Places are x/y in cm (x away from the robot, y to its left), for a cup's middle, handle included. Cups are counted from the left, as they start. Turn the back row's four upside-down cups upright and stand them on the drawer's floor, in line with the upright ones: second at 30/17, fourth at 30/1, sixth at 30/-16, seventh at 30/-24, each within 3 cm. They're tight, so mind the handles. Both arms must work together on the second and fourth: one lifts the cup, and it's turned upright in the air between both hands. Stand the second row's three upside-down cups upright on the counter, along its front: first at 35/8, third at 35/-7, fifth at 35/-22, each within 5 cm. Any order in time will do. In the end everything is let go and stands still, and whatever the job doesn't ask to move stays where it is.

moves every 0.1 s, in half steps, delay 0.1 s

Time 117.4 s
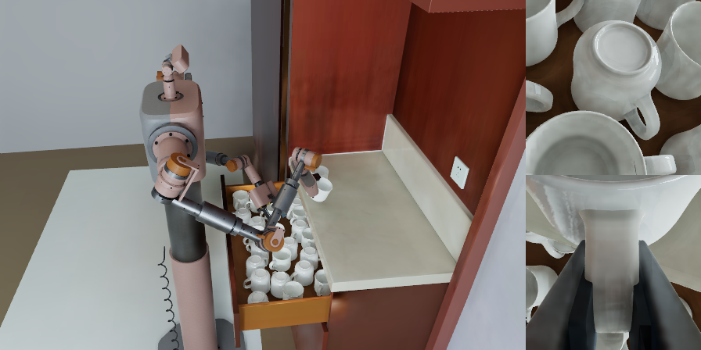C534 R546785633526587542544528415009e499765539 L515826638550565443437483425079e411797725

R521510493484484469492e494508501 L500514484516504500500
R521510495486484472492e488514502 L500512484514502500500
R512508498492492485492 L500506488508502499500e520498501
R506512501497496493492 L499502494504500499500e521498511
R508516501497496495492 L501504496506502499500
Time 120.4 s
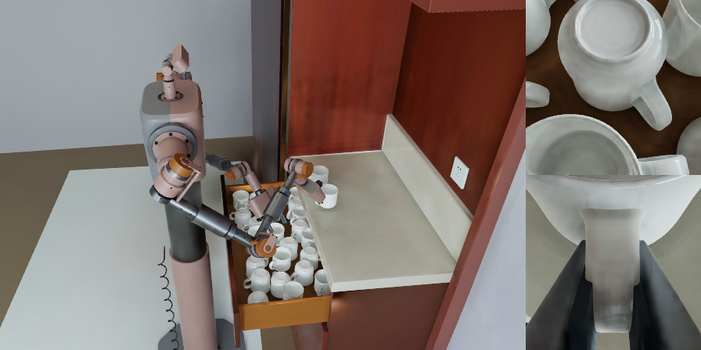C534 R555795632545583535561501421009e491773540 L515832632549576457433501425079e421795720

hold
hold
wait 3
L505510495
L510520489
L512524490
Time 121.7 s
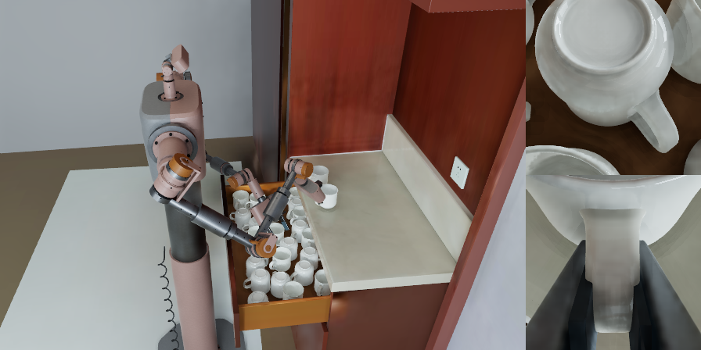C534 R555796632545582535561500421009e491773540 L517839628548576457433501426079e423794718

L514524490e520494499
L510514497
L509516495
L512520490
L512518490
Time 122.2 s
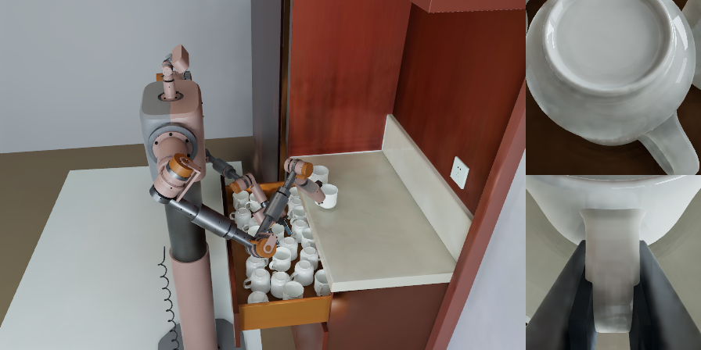C534 R555796632545582535561500421009e491773540 L520844626549576457433501426079e426793717

L511516492
L512518490
L507512495
L507510495e516494500
L509512493e520494499
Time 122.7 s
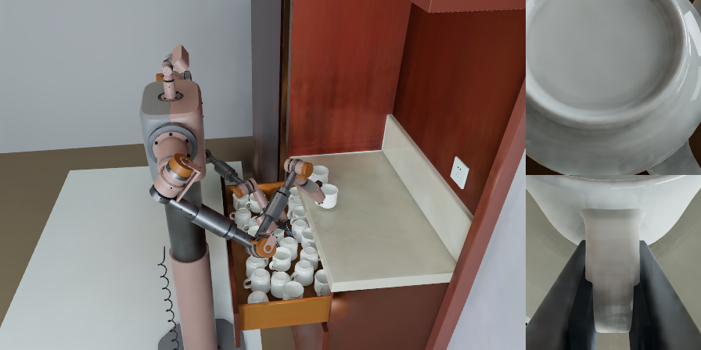C534 R555796632545582535561500421009e491773540 L523848624549576458434501425079e428792715

L507508495
L502502498
hold
L500500500502500502466
L500500500502500502466
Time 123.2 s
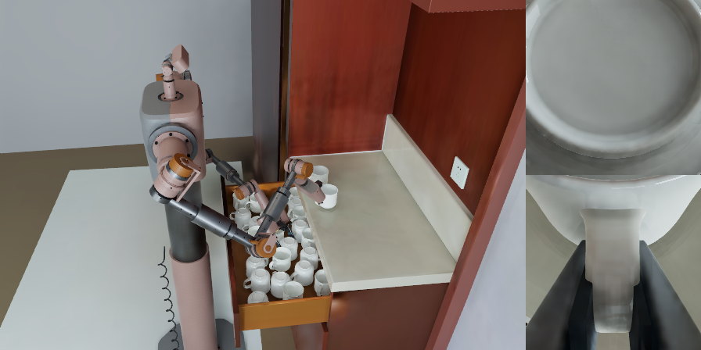C534 R555796632545582535561500421009e491773540 L524849624549576458434501425076e430792715

L500500500500500500474
L500500500500502500474
L500500500500502500474
hold
hold
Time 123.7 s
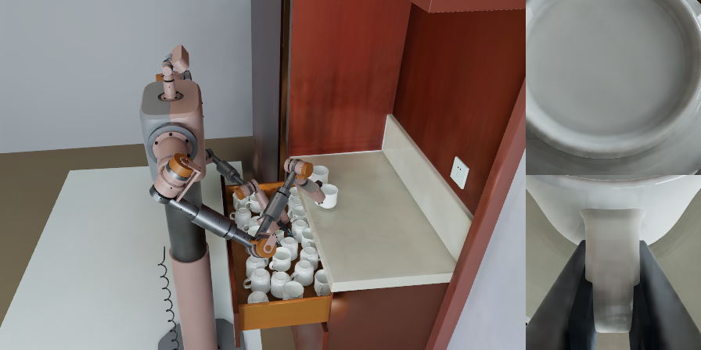C534 R555796632545582535561500421009e491773540 L524849624548577458433501426072e431792715

L501484504496502499490
L503468508490504497490
L504456513486504496490
L504452515486504496490
L503472508492504497490
L501492504
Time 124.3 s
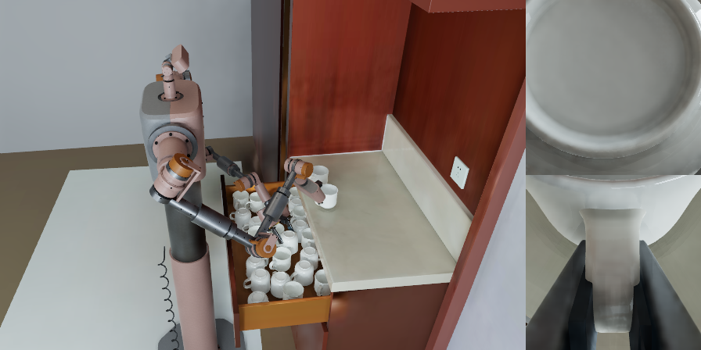C534 R555796632545582535561500421009e491773540 L524841626548572450431496428072e430792722

hold
hold
hold
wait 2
R500500500500500500517 L500486500498500500490
R500500500500500500517 L502474502494500499490
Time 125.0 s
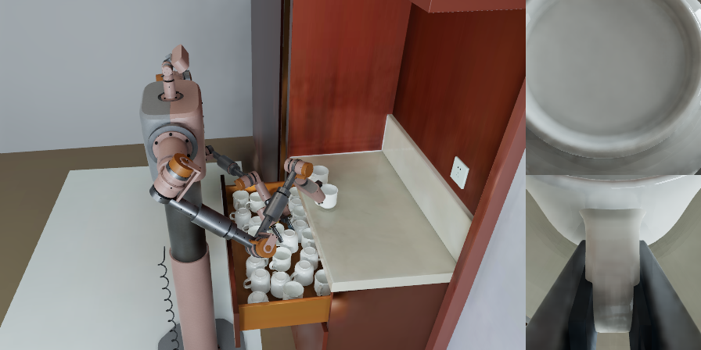C534 R555796632545582535561500421014e491773540 L524841627548572449430496428072e431792723

R500500500500500500506 L501472504494502499490
L499472506494502499490
L499480504
R496496497 L500480500502500500490
R495490495 L499476496e499500480
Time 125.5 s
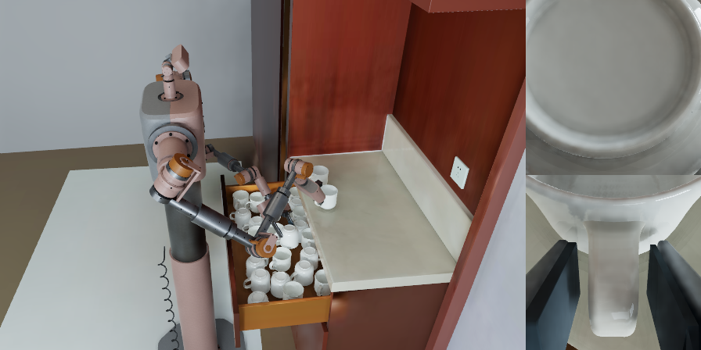C534 R555795632545582535561500421025e491773540 L524834627548569446430494429072e431792726

R495488495 L499470494504498501490e497500475
R495488495 L499470494
R493488495 L499472494504498501490
R487478490 L500464488507492509490
R484470486500502502500 L499454480508484515490
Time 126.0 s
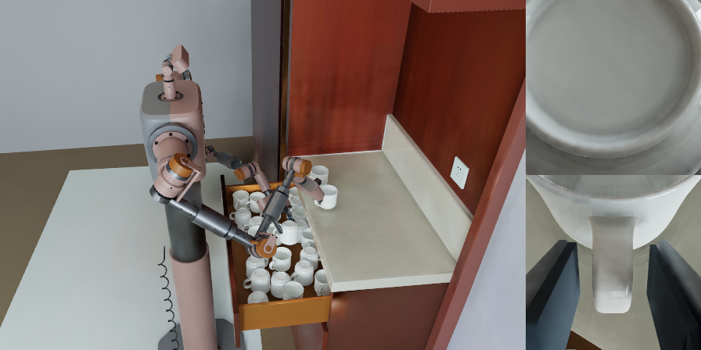C534 R554792631545582535561500421025e492772539 L524828627547573451432495427072e432792721

R482472485503506505517 L503464482498486512490
R484478488505508507517e493506509 L501484490488490510490
R484480488505508507500e492506511 L500496498486490510490e510498516
R483480490505510507500 L500498500486492510490e513498524
R483492490507518511500 L500498500482490514490
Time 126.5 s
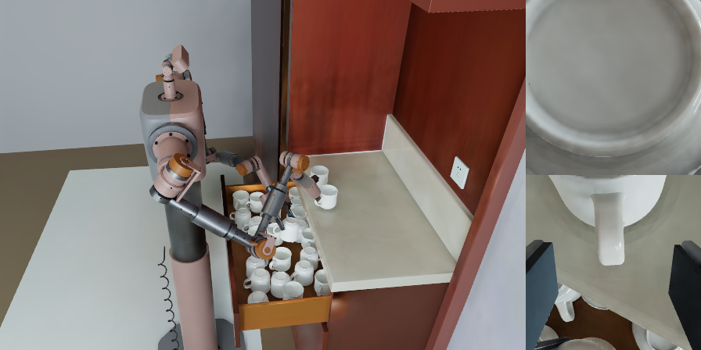C534 R550785627543583535556506417042e492773540 L524821623545575452442484421072e435790715

R483502492512524518500 L502496500475484519490
R483506492513526520500 L502496500473482518490e497504520
R483506490511528520500 L502496500473482520490e502502529
R483506492511528522500 L502498502473484518490
R483504492513528522500 L501498504473482518490
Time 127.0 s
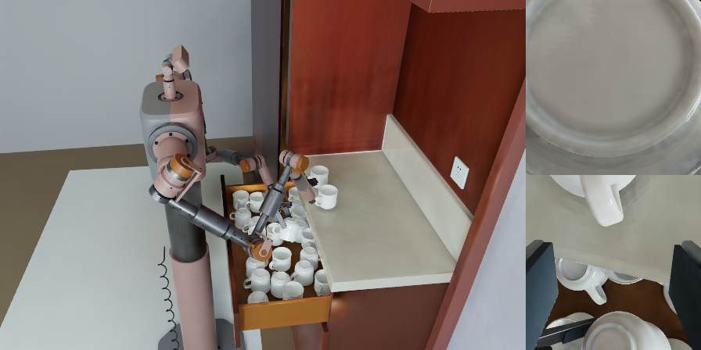C534 R545785624537586534532522408042e488775544 L524821623540570441458457420072e434791719

R483504492513528520500 L500496502473482520490e496504526
R483506492511528520500 L500496500473484520490e503502535
R483506492511526520500 L502498502473484518490
R483506492513526520500 L502498502473482520490
R483508492513528522500 L502496500473482518490e493504523
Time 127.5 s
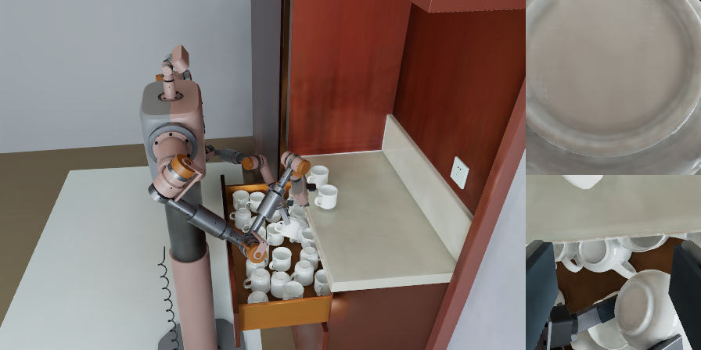C534 R541787621529589535502536407042e484778548 L525819624540561431481432429072e431792723

R483506492513528522500 L502496500473482520490e497502532
R483506492513528520500 L502498502475486519490
R483506492513528520500 L502498502473484518490
R483506492511528520500 L502498500471482520490
R483506492511528520500e484510500 L500498500473482520490e484504516
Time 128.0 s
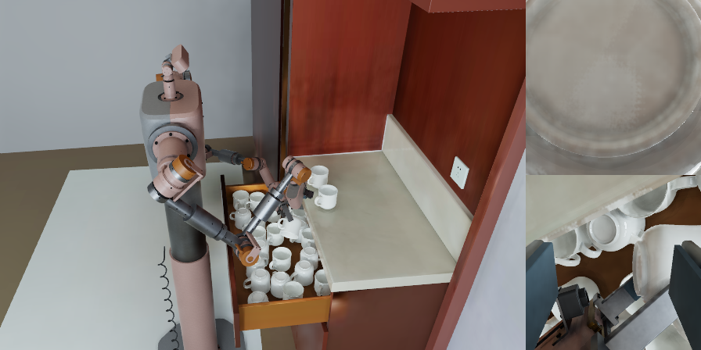C534 R537789619522589539469544416042e478781551 L526818623542549423505415448072e427794726

R483506492513528520500e485510494 L500496500473482520490e487504520
R483506490513526520500 L500498502473484518490
R483506490513526522500 L500498502473482520490
R483506490511526520500 L500498500475484521490
R489504494507516511500 L500498500484490512490e496500516
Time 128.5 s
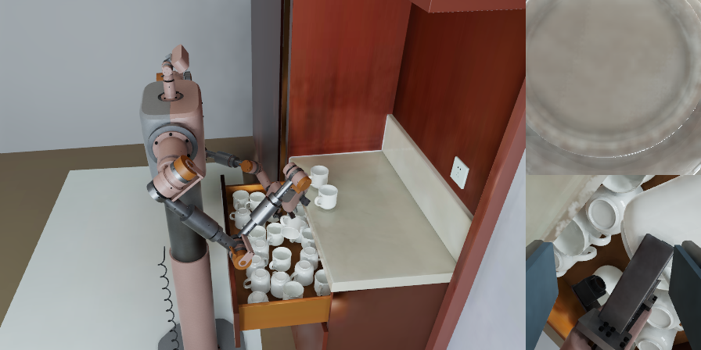C534 R532790616516588544440544433042e474784552 L526817623547537420529408474072e421795726

R490504497507514511500e493506489 L500500500484490510490e499500520
R489504494510520514500e492506487 L500498500482490510490
R491504493508516511500 L500500500484490512490
R491504495507514511500 L500498500484490512490
R491504495506516513500 L500498500484490512490e493502505
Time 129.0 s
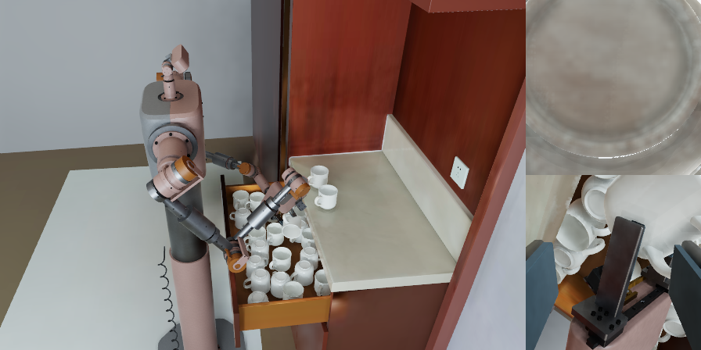C534 R530791615513587548425541447042e470785551 L526816623551530419540409492072e418796727

R491504495507516511500 L500498500486490512490e497500510
R492504497505512509500e494506485 L500498500489494507490
R492502497505510509500e499504480 L500500500489494507490
R493502495505510507500 L500500500489494508490
R494502497505510507500 L500498500491494507490
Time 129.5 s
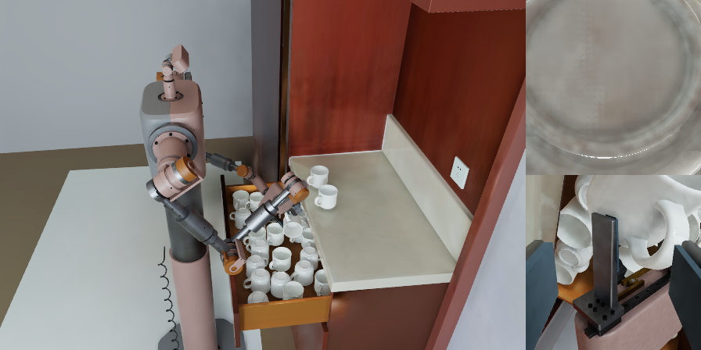C534 R527792614511585551416535459042e468787550 L527816624555525420548413506072e416796728

R494504497503508507500 L500500500493494507490
R494502497503508507500 L500500500491494507490e499500506
R494502497503508507500e498502484 L500498500491496505490e504500513
R496502497503506505500e503502480 L500500500496498501490
R499502496502504502500 L500500500495496503490
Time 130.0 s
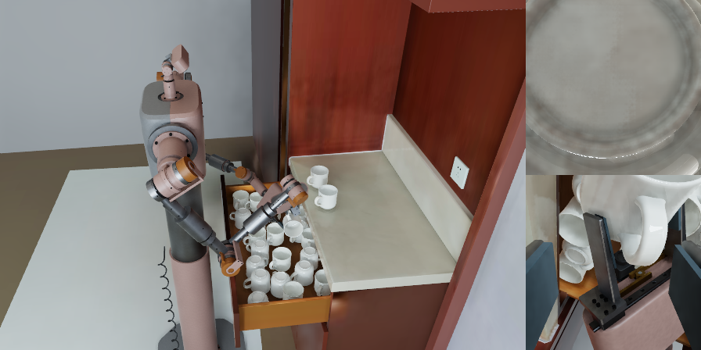C534 R526792613510584553411532468042e466788549 L527816624558522421553417515072e414796727

R496502497501506504500 L500500500493496505490
R496502497503506505500 L500498500493496505490e501500506
R496502499503506505500 L500498500493496505490
R494502499503508507500 L500500500495496503490
R494502497503508507500e498502486 L500500500493496505490
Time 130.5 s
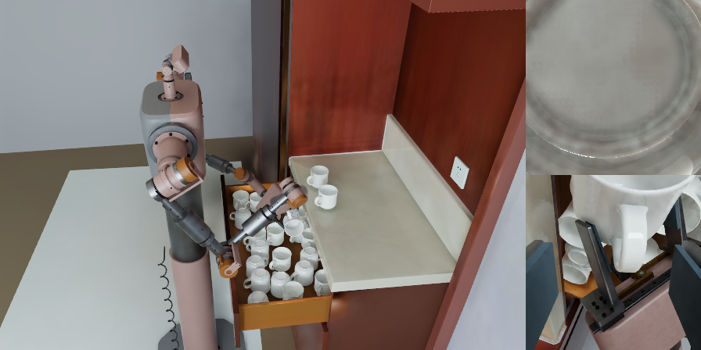C534 R525793612510583555408529474042e464788548 L527815623560520422555420522072e413796727

R496502497503506505500e499502480 L500500500493496505490
R497502495501506504500 L500500500493496505490
R496502497 L500498500495496503490
hold
Le510500514
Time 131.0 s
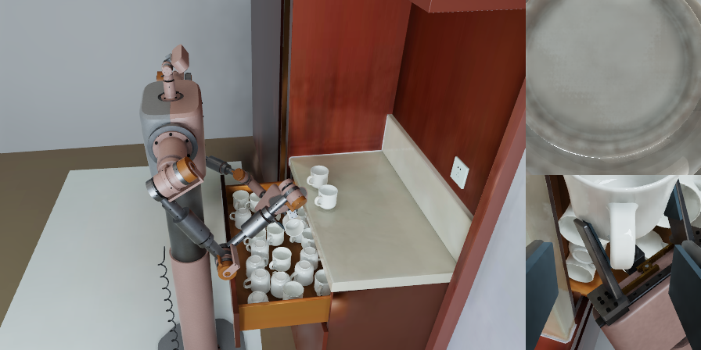C534 R524793612510582556406526479042e464789547 L526815623561518423558423528072e411797725

Le512500516
hold
hold
hold
hold
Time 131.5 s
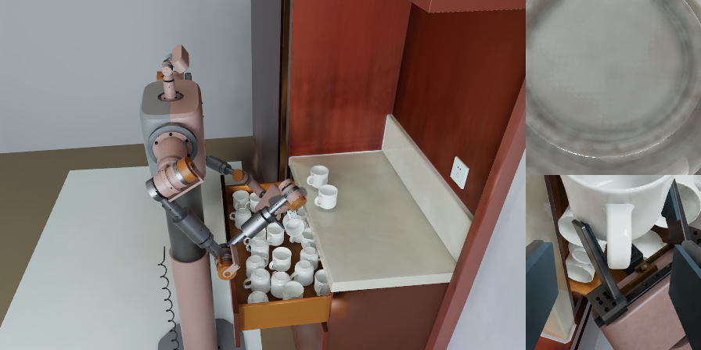C534 R524793612510582556406526479042e463789547 L527816624562519424558423528072e411797726

hold
hold
hold
R500512512510498501494
R501526524518496503494
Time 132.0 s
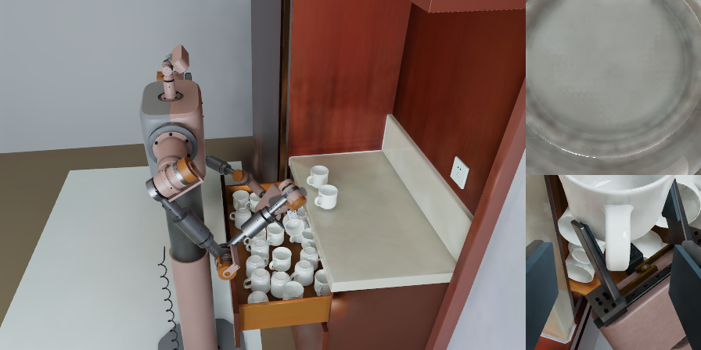C534 R524793612510582557406526479041e463789547 L527815624562518424558423528072e412796727

R498534526516496504500
R497530524512496504500
R497522518508498503500
R500518516e496502487
R500514514e500502486
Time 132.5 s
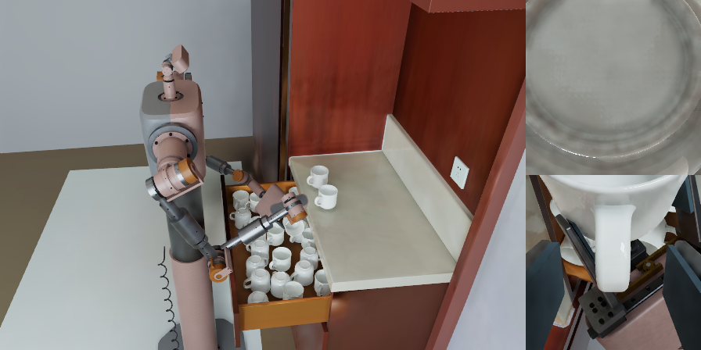C534 R524800618507575566406526479038e457791547 L527815624562518424558423528072e412796727

R501514510
R501510506
R501508506
R501508508
R499510508
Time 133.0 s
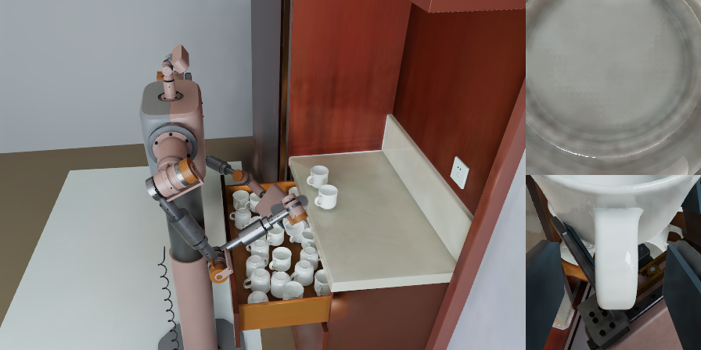C534 R525802620506575566406526479038e456792545 L527815624562518424558423528072e412796727

R499510508e502500488
R499506506e504500484
R500504500500498500463
R500500500500498500463
R500500500500500500484
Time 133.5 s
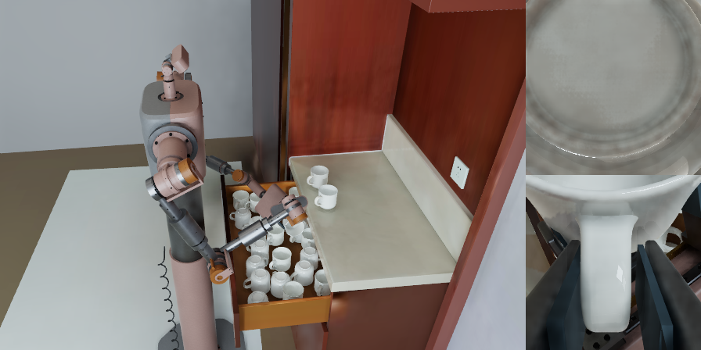C534 R524804622506575566406526479013e456792544 L527815624562518424558423528072e412796727

R502498500500500500492
R500500500500500500492
R500500500500500500492
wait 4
L500502500500500500514
L500500500500500500507
hold
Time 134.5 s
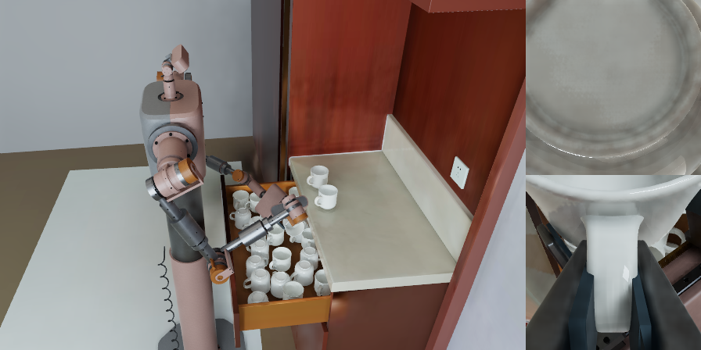C534 R524805622506575566406526479009e456792544 L527815624562518424557423528078e412796727

hold
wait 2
L493498509
L485498518
L483494522
L483496522
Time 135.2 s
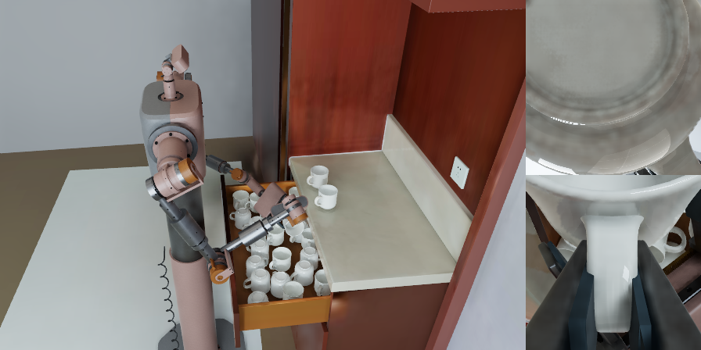C534 R524804622506575566406525479009e456792544 L525814625562518423557423528079e410797728

L484496524502500500500
L486498524504502499500
L486498526506502499500e486500524
Re502500488 L484500526506500499500
Re502500486 L486498524507500497500
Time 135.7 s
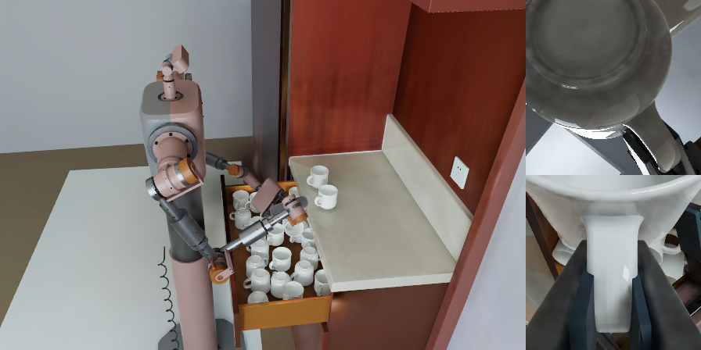C534 R524805622505575566406525479009e457792544 L521812631562519424557422526079e406797733

L486498526
L489498523504500499500
R501492496495496495492 L493504523510502497500
R499484490489492492492 L496504526517502496500
R502480488487490492492 L498504528519502497500
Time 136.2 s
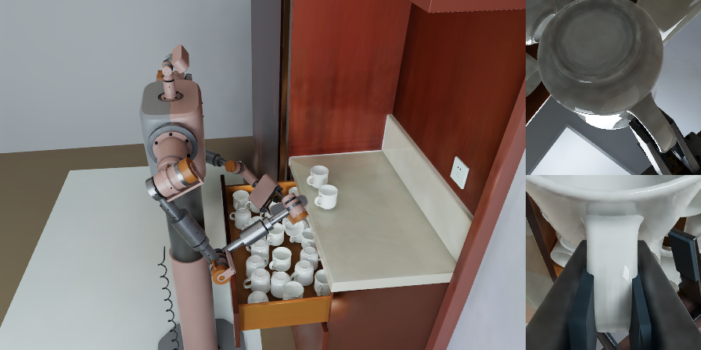C534 R524804621505577564407526476009e459791543 L519812638561524424555419520079e402797737

R503480490487490492492 L498504528517502496500
R503478490487490492492 L500504530517502494500
R504478488487488490492 L500504530519502495500
R504478488487488490492 L498504528519502495500
R503480490487490492492 L498502526517502496500
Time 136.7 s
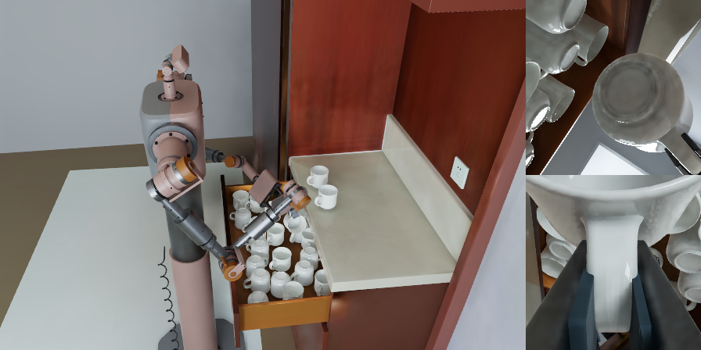C534 R524798618505584555412529463009e467788542 L518813645561533428552415505079e400796738

R503480490487488492492 L498504526519502497500
R504480488487486490492 L500504528519502495500
R506480489487488490492 L500504530519502495500e505498519
R505482491489490492492 L500504526517502496500
R507482491489488490492 L500504526517504494500
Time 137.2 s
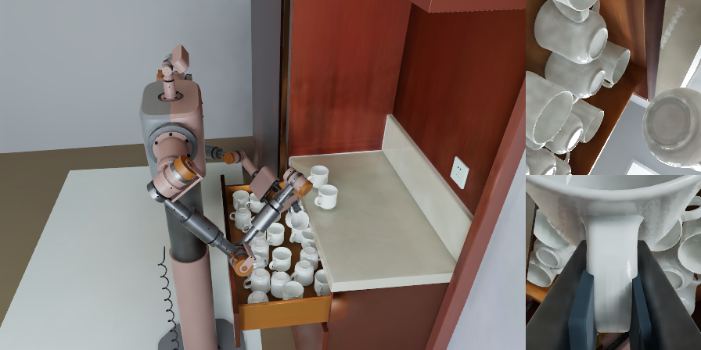C534 R525793615506589545419531450009e476783542 L518815653561543434549413489079e400796741

R508484489487488490492 L498504528519504495500
R508484489487488490492 L500504530519502495500
R507484491489488490492 L500502526517502496500
R510486489489488490492 L498504526517502496500
R510486489489488490492 L498504528519502495500
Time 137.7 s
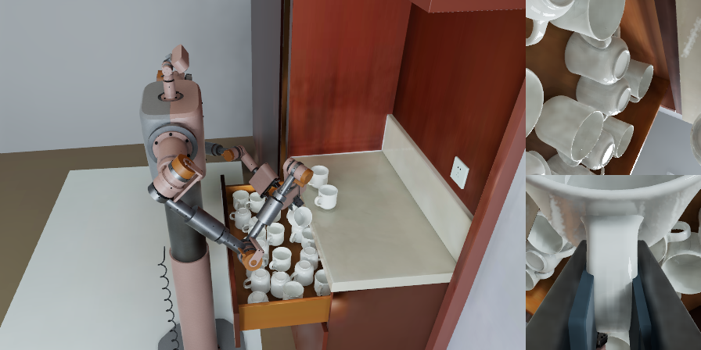C534 R526789613508592537428531438009e483779542 L518816660561551439545415474079e401795745

R510486489489488490492 L498504528519502495500
R509488491489488490492 L500502526517502496500
R511490492490488488492 L500504526517504496500
R514490490490488488492 L500504528519504495500
R514490488490488488492 L498504528519502495500
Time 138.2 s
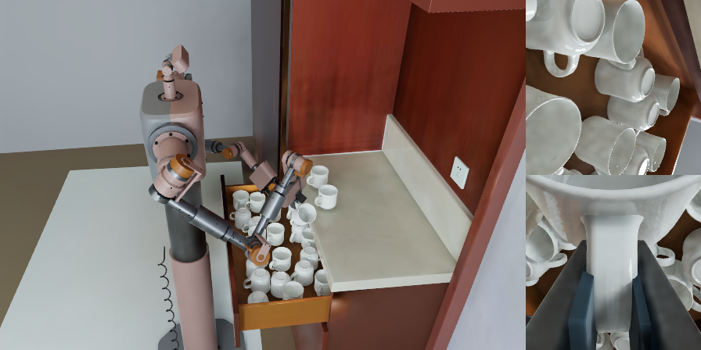C534 R529786611513595529439531427009e489775541 L517817667562558447541418459079e402795748

R514492490489490490492 L498502526517502496500
R513494492489490490492 L498504526517502496500
R516494490490488488492 L500504528519502495500
R518494490490488488492 L500504528519502495500
R516496490492488489492 L500502526517502496500
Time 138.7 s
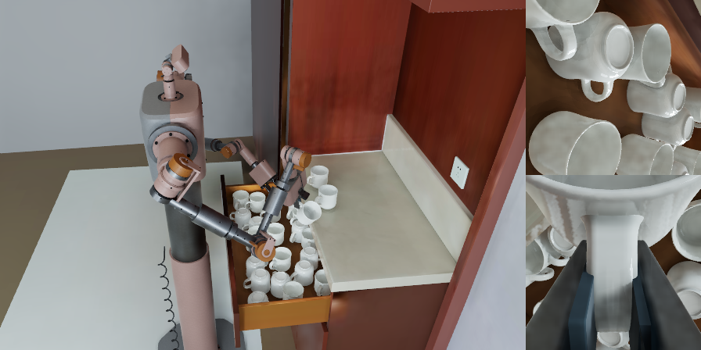C534 R532784609520595522451529418009e493771540 L517818674564563456536425445079e403794750

R516498490492488489492 L498504526517502496500
R518500490492488489492e505496497 L498504528519504495500
R520500491490488488492e504496499 L498504528519504495500e509494523
R517500492491490491492 L500502526517502496500
R518500490491488491492 L500504526517502496500
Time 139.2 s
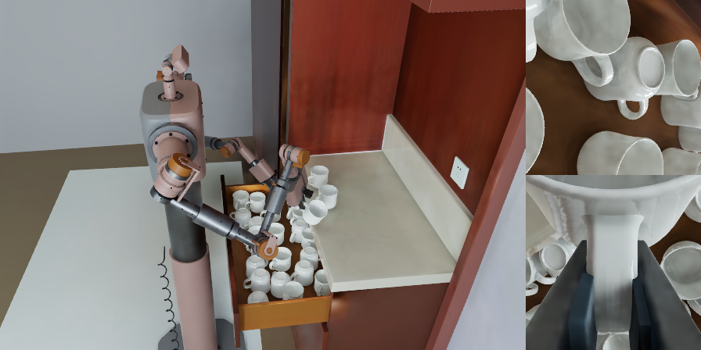C534 R537783606527595517464527410009e495769538 L517819681565567465532434432079e404793754

R520502491492488489492 L498504528519502495500
R522502489490488488492 L498504528519502495500
R518504490491488491492 L498502526517502496500
R520504491491490491492e496504497 L498504526517502496500
R520504489490488488492e494506499 L498504528519504495500
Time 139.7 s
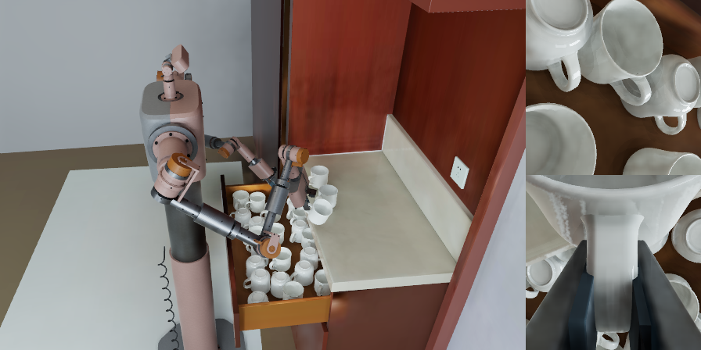C534 R542783604534593513478522405009e497767535 L517820688568569475528444422079e404792757

R520504491492488489492 L500504530519504495500
R517504492491490491492 L498504526517502496500
R520506491492490489492 L498504526517502496500
R522504491492486489492 L500504528519502495500
R522506487490488488492 L500504530519502495500
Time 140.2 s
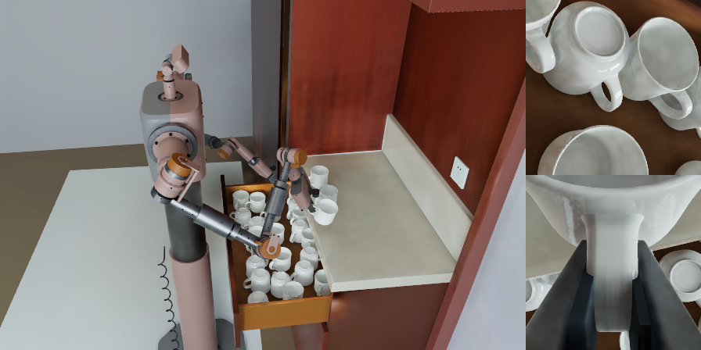C534 R546784603542590510491515402009e497767533 L517820696570569484523457413079e404791760

R522504489492490489492e491508493 L498504526517502496500
R520506491491488491492e489512494 L498504526519502497500
R522506491492490489492 L498504528519502497500e488502496
R522508491492488489492 L498504528519502495500e484502496
R520508491491488491492 L498504528517502496500
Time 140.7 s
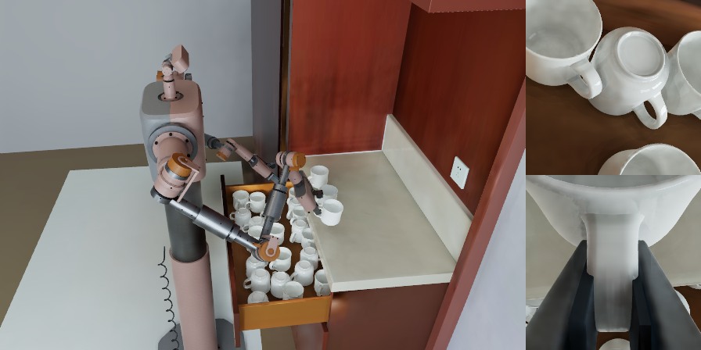C534 R552785601550586508504507400009e496768530 L517820703573568494519472406079e404791762

R517512492495492493492 L499504522514502498500
R515516494497496495492e484514496 L499504520512502498500
R513518494497498495492e484518500 L500502516510502497500
R510518497 L500502516508500497500e485504492
R508516499498498498492 L498502514508500497500e484504488
